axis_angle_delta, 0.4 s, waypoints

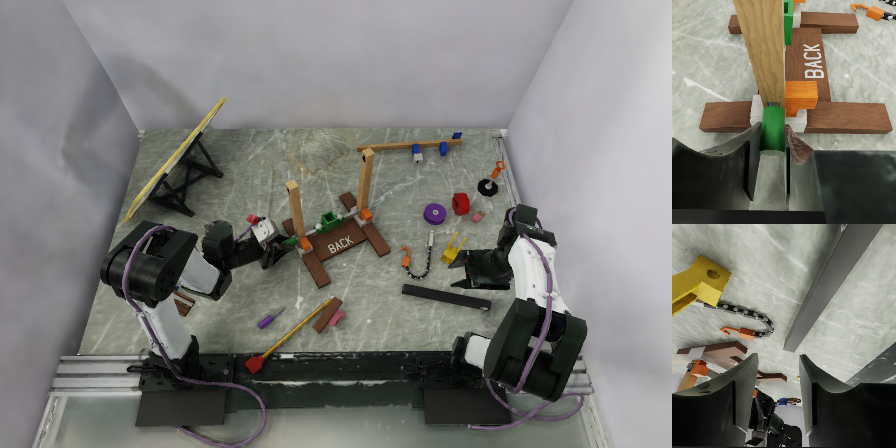R 202 -310 87, 16 16 -97, -99 -1 -17, 39. L 307 93 53, 47 -86 -20, -88 -48 -3, 20. Camera -180 -11 963, 51 -2 -86, -1 -100 1

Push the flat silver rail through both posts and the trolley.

right position: -2.3 1.0 -1.8; rotation: 0.43 0.56 -0.70 14.3; gripper: 4.0
left position: -0.5 0.7 -0.2; rotation: 0.58 0.37 0.73 0.7; gripper: 0.0
